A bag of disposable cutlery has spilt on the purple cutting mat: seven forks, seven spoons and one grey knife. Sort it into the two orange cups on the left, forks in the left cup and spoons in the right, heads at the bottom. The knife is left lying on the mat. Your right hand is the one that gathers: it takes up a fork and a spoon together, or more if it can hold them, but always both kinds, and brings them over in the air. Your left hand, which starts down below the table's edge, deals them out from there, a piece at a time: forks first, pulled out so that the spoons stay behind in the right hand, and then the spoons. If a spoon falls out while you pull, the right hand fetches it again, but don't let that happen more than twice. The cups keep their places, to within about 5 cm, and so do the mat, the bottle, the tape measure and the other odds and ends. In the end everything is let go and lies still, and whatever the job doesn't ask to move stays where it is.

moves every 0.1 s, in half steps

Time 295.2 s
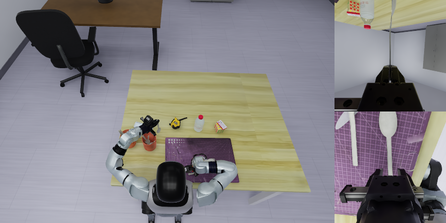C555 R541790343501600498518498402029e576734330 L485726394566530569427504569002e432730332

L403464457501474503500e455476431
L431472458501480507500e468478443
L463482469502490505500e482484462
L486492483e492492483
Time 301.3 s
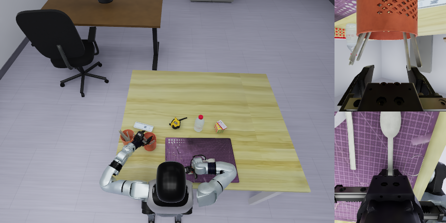C555 R541796344500600500518500402008e576737329 L471758391556531577419500559056e426743314

R502502496
R502502496
R502502496
R502502496
R502502496
R502502496
R502502496
R502502496
R502502496
R502484496
R501466498
R515466526502504501492
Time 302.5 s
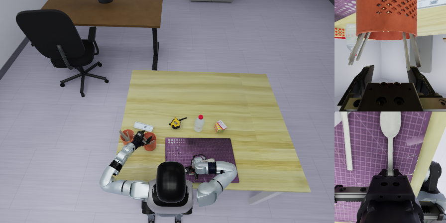C555 R542793342502600496517496402008e576736329 L471758391556531577419500559056e426743314

R530470558506510502492
R527482555506508502492
R526486561507508503492
R528490566507510503492
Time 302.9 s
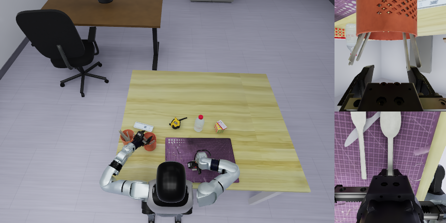C555 R548792350502600495511495401008e578732328 L471758391556531577419500559056e426743314

R529488565507510503492
R525488559507508503492
R521488552507506503492
R518490549508508501492
